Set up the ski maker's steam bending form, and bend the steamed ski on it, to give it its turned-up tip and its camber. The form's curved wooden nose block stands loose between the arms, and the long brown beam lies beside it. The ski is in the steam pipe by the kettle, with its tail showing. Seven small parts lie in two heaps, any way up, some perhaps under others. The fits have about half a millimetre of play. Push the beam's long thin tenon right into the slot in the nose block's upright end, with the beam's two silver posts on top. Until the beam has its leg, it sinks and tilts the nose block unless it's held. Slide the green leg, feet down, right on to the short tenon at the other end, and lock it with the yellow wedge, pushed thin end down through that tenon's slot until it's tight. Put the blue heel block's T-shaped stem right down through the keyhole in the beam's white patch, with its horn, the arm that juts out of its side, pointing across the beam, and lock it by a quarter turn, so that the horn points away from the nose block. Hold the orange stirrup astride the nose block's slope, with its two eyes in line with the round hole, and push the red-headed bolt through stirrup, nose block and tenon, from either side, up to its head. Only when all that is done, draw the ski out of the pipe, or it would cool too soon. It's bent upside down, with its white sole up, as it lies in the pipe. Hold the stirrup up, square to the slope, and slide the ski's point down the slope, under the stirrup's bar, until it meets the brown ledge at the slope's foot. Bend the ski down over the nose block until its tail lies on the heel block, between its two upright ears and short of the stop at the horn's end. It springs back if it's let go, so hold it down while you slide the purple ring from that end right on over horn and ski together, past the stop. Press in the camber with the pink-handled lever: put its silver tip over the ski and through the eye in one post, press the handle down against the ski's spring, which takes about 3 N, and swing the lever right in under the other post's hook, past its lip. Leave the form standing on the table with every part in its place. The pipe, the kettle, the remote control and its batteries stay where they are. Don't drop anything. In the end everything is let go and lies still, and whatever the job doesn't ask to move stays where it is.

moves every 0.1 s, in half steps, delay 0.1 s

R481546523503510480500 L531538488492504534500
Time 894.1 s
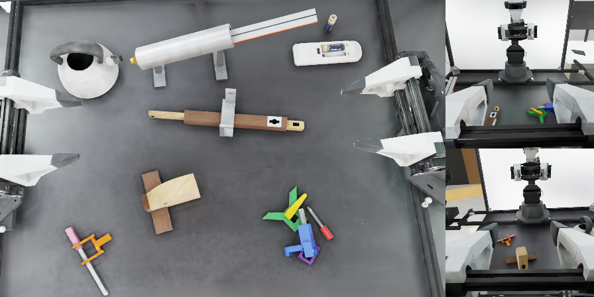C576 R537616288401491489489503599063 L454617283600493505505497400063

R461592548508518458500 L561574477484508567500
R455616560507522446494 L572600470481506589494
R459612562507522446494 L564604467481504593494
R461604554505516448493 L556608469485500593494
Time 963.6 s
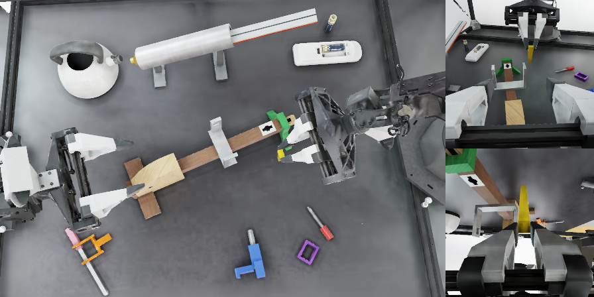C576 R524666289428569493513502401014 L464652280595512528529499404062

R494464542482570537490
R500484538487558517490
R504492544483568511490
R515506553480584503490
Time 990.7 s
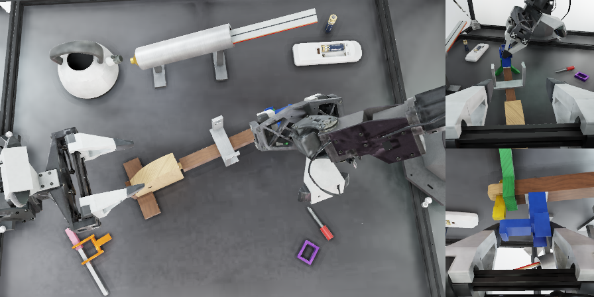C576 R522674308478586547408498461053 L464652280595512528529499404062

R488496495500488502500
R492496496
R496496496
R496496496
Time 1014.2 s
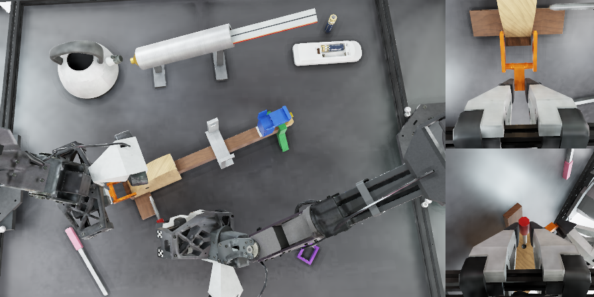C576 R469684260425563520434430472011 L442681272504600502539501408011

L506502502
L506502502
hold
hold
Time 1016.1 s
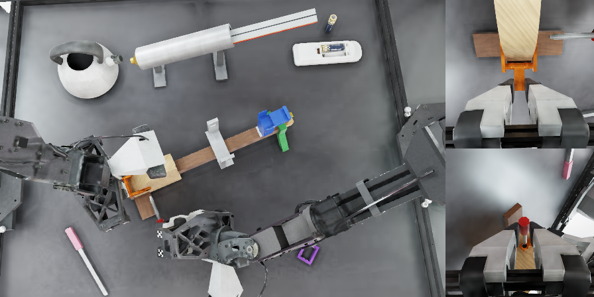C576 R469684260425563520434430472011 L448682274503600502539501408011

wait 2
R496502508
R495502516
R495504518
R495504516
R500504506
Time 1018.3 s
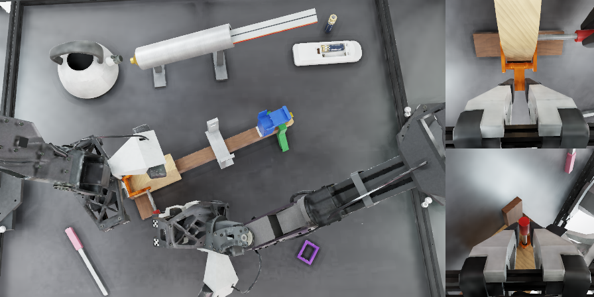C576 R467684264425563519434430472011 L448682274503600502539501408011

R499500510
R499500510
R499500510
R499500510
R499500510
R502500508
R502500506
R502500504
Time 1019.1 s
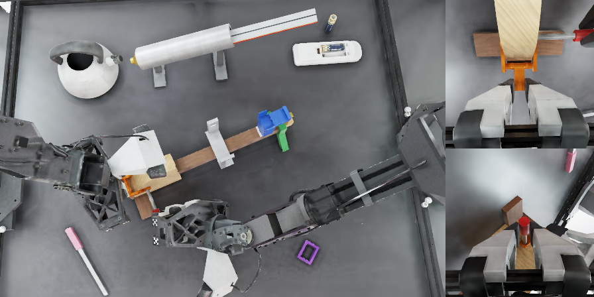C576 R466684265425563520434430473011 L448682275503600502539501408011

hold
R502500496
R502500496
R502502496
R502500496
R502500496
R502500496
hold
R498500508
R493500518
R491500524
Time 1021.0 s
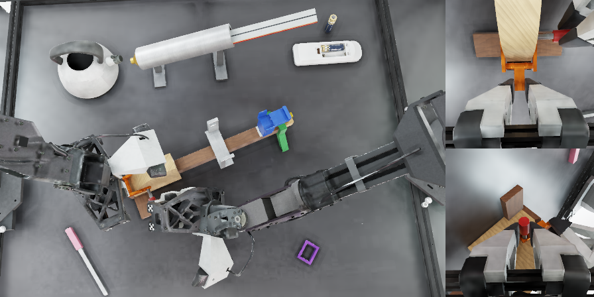C576 R465685270425563518434430471011 L448682275503600502539501408011

R488498527
R491500526
R489498525
R489498525
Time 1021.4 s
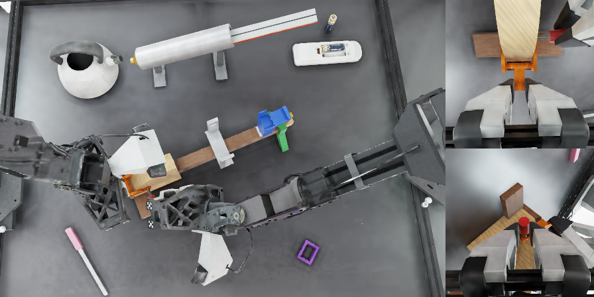C576 R464685271425563518434430471011 L448682275503600502539501408011

R489498525
R489498525
R491498526
R491498526
R489498525
R491498524
R493500522
R493500518
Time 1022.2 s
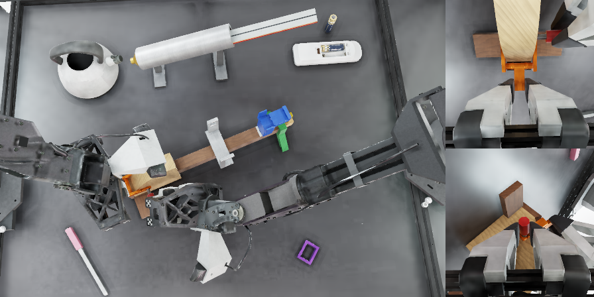C576 R464684273425563518434430472011 L448682275503600503539501408011

R496500508
R498500504
hold
hold
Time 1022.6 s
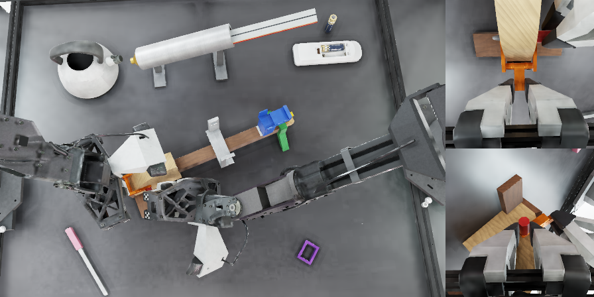C576 R463684274425563520434430473011 L448682275503600503539501408011

hold
R500500496
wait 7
R500498496500498500517
R502500498500498500517
R502502498500500500513
R500500492 L500500504
R503500488 L500500506
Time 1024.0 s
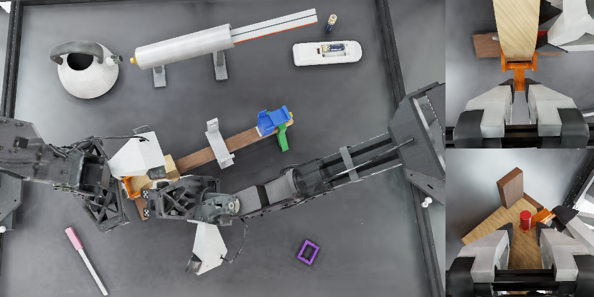C576 R463684275425563520434430472026 L448682274503600502538501408011

R503500488 L500500506
R503502490 L500500504
R517480487
R533460484
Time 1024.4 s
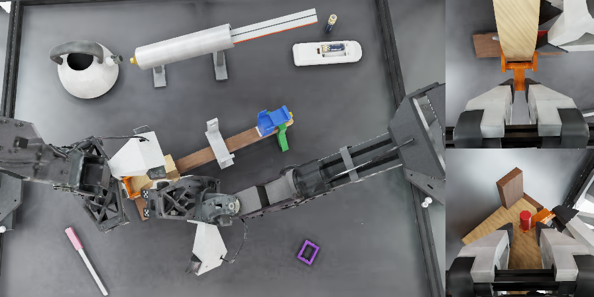C576 R463685275425563520434430473026 L448682274503600502538501408011

R539446484
R535438490
R524460497
R514478501
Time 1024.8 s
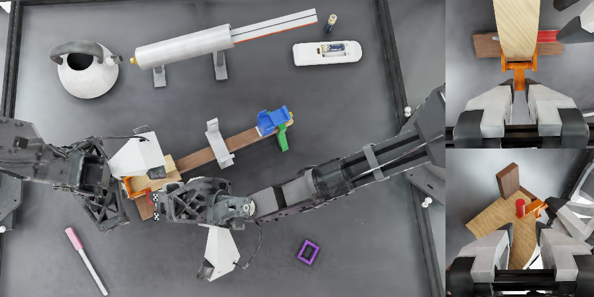C576 R469677273425563520434430473026 L448682274503600502538501408011

R506490498
R504492498
R504492498
R504492498
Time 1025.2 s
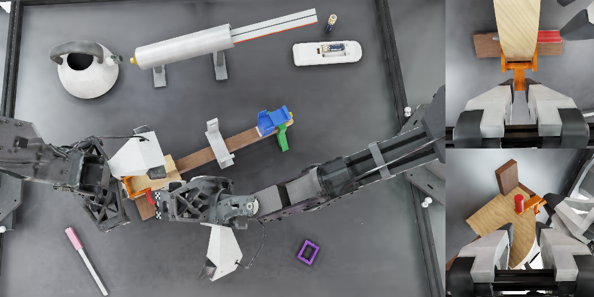C576 R469676273425563520434430473026 L448682274504600502538501408011

R504494498
R502496498
hold
hold
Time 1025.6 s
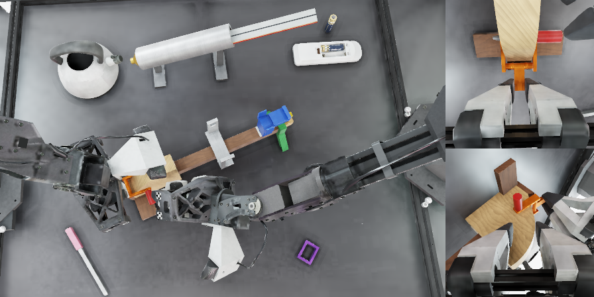C576 R469676273425563520434430473026 L448682274504600502538501408011

hold
L500502502500500500509
hold
hold
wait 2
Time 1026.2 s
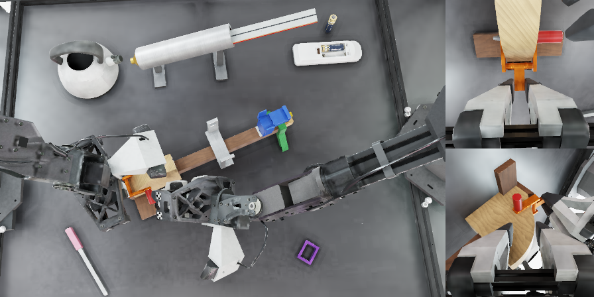C576 R469676273425563520434430473026 L448682274504600502539501408012

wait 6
L498490498503502490500
L498480496507502482500
L504474498509502478500
L504478496509504478500
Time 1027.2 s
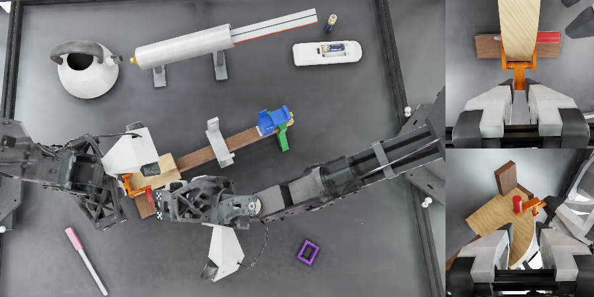C576 R469676273425563520434430473026 L449680275512599505539500408012

L510484501509502480500
L516486503509500480500
L512492503507502488500
L508496500504504494500
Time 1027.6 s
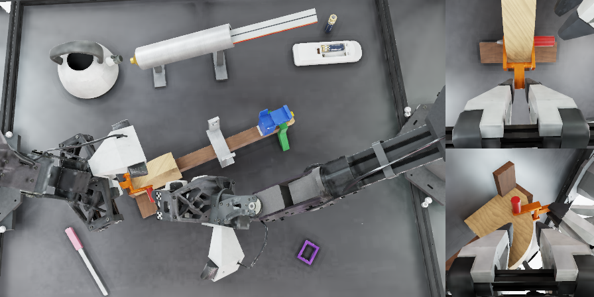C576 R469676273425563520434430473026 L451677276523597510540500408012

hold
hold
hold
L498502496
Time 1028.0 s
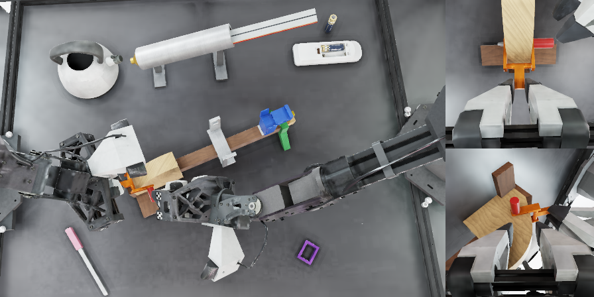C576 R469676273425563520434430473026 L451677276524596511539500408012

hold
hold
hold
hold
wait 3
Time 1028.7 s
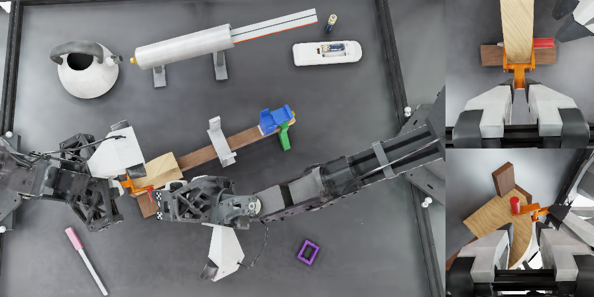C576 R469676273425563520434430473026 L451677276524596511539501408012

hold
R538460502502500498507
R574420504502500498507
R589398515500502500511
R589402521498504502508
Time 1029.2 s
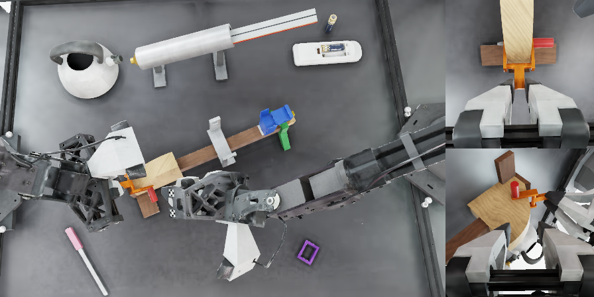C576 R479664274425563520434431471036 L451677276524596511539501408012

R586418539494510498511
R583428551490514495507
R581446565482522493505
R578464576479528489500
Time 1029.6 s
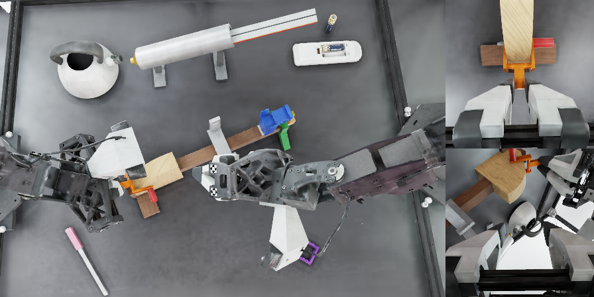C576 R494648281426564521432430478046 L451677276524596511539501408012

R577490592471538480500
R577508598463542476500
R578522604455548475500
R578526606451550477500
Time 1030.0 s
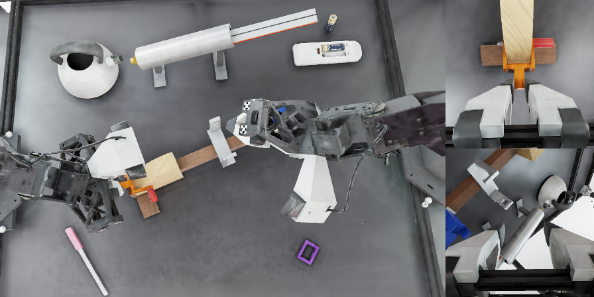C576 R508646298440576523423437508047 L451677276524596511539501408012

R578530602445552481500
R579530600441552483500
R581532599436556490500
R581532597432558496500
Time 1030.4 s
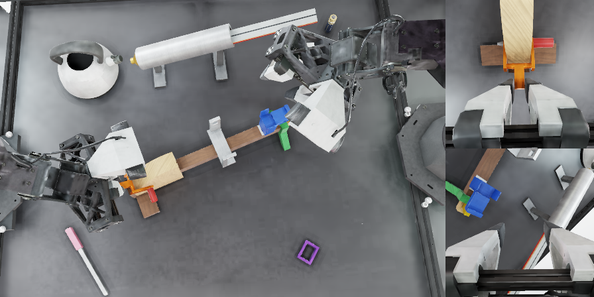C576 R522649318453587512427454550047 L451677276524596511539501408012

R577530594432560506500
R575528594431560512500
R571522592433562522500
R567518594434564530500
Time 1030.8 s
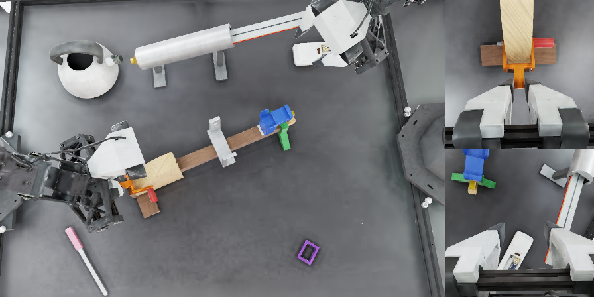C576 R537652336448585496453476585047 L451677276524596511539501408012

R555510585446558537500
R546504581456550538500
R523502551468534530500
R506502530475520523500
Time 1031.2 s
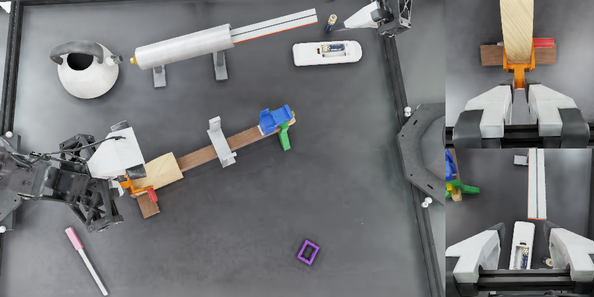C576 R547651351429571496485491599047 L451677276524596511539501408012

R495508510483508511500
R496512506488504505500
R498514504492502502500
R498514504492502502500
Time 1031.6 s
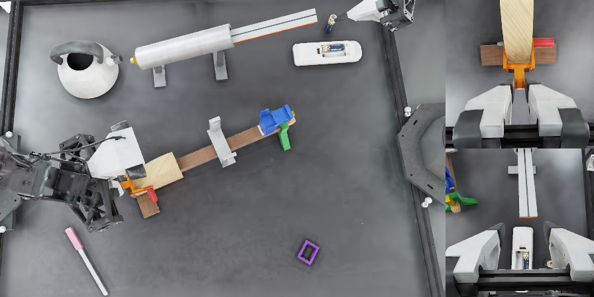C576 R547650351426567495488495599047 L451677276524596511539501408012

R498514504492502500500
R498516504492502500500
R500512504
R500506502
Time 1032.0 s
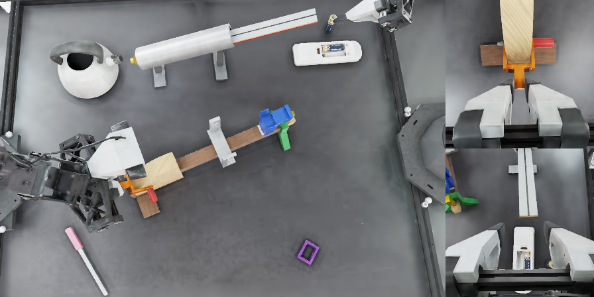C576 R547652352426567493489497599047 L451677276524596511539501408012

hold
hold
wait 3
R480518499500496500495
R460538500498492498495
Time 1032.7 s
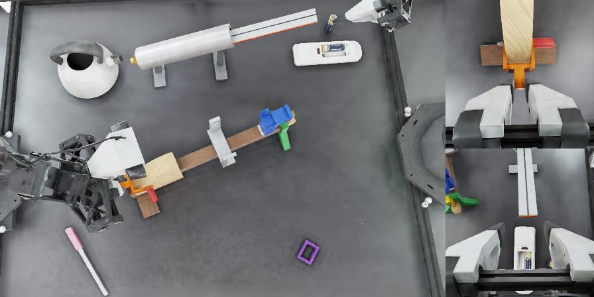C576 R546653352426567492489499599046 L451677276524596511539501408012

R456540502498494498500
R460526502502498500500
R473510509
R481504509
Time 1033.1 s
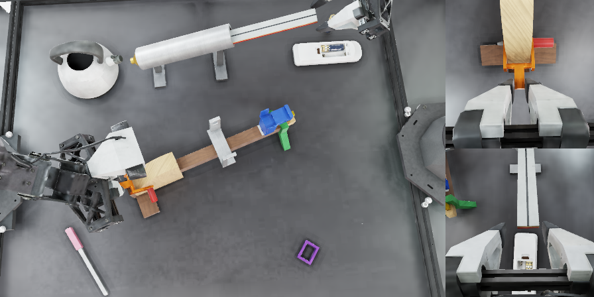C576 R540660352427567490487500599043 L451677276524596511539501408012

R488498505
R492494504
R494492502
R494494502
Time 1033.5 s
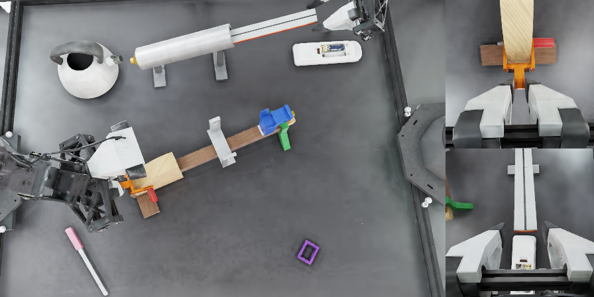C576 R539660352427567491487500599043 L451677276524596511539501408012

R494494502
R494494502
R494492504
R496494502
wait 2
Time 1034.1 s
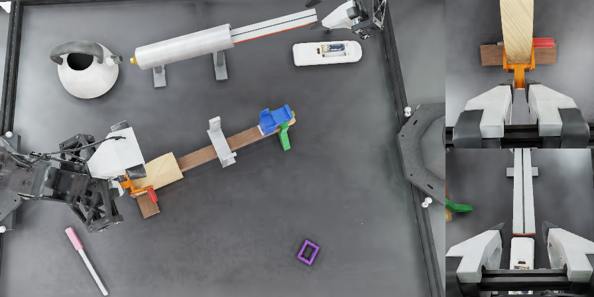C576 R539660353426567491487499599043 L451677276524596511539501408012

hold
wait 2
R500500500502500502460 L502500500500498500490
R500500500500500502460
R502500500500502500472 L502500500500500500490
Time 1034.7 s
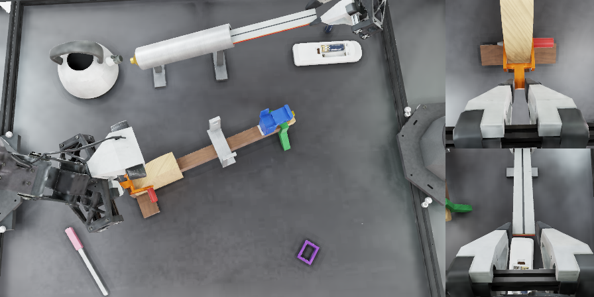C576 R539659353426567491486498599025 L451677276524596511539500408011

R502500500500502500475 L500500500500500500490
R502500500500502500475 L500500500500500500490
R502500498500500500475
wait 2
R522494505500504502490
R539484514502506502490
R567478518502506502490
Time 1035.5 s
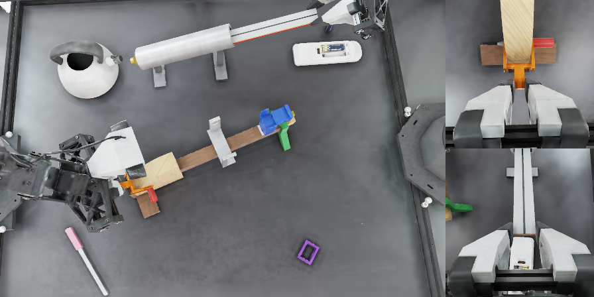C576 R541658353426566492487497599025 L451677276524596511539500408011

R583476519
R595476519
R601478520502504498490
R603478518
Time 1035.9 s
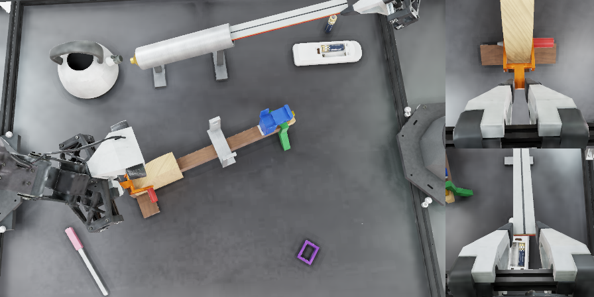C576 R556654356425566494488496599025 L451677276524596511539500408011

R603476520
R603476520
R603472522500500498490
R595464513504496496490
